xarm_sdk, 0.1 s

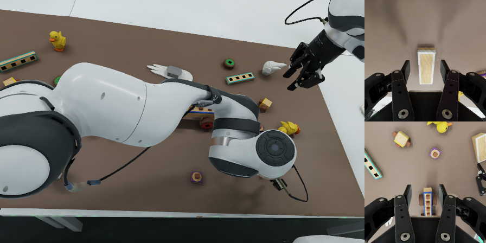R 480 -404 231, -1 18 -98, -100 0 1, 47. L 269 -378 43, 22 -43 -88, 89 45 0, 54. Camera 8 11 714, 52 -15 -84, -2 -99 16
right.set_servo_cartesian([480.1, -403.7, 231.4, 179.4, 10.2, -89.9])
right.set_gripper_position(458)
left.set_servo_cartesian([269.4, -377.9, 42.8, -179.9, 28.9, 116.7])
left.set_gripper_position(520)

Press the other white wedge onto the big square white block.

right.set_servo_cartesian([480.9, -403.4, 231.0, 179.5, 10.3, -89.9])
left.set_servo_cartesian([278.3, -389.9, 39.3, -180.1, 29.9, 116.5])
left.set_gripper_position(519)
